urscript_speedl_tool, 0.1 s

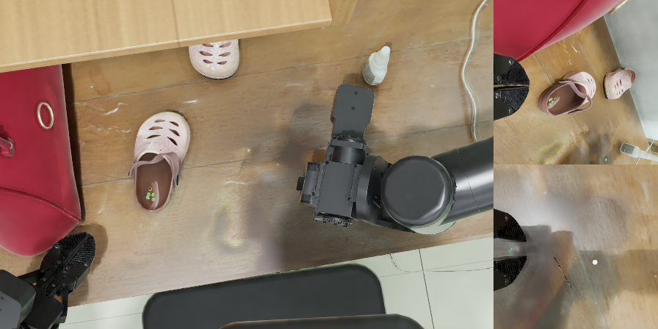R 113 1052 126, 0 100 5, 98 1 -20, 17. L -225 981 48, 39 62 69, 87 0 -49, 0. Camera 1069, 0 99 16, 100 0 0

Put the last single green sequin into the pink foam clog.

speedl(in_tool([0.002, -0.001, 0.019, 0.00, 0.00, 0.00]), a=5) # right
rq_move(216) # right
speedl(in_tool([0.000, 0.000, 0.000, 0.00, 0.00, 0.00]), a=5) # left
rq_move(255) # left
